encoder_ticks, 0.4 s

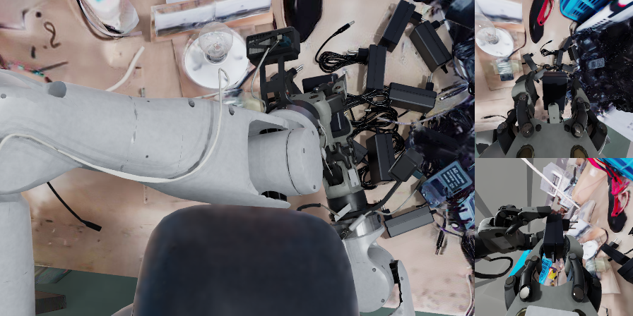R joints -113 -81 78 -120 -25 -16 1, 388 -106 250, 91 36 21, 34 -35 -88, 34. L joints -37 -87 29 -106 -122 32 44, 429 -89 274, 62 -24 -75, 16 -89 42, 65. Camera 142 0 1280, 17 2 -99, 10 -100 0
767,1126,2939,677,1759,1865,2055,34,1627,1057,2377,840,658,2407,2544,65

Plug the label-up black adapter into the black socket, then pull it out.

767,1126,2939,677,1759,1864,2055,0,1640,1046,2385,858,665,2402,2541,25
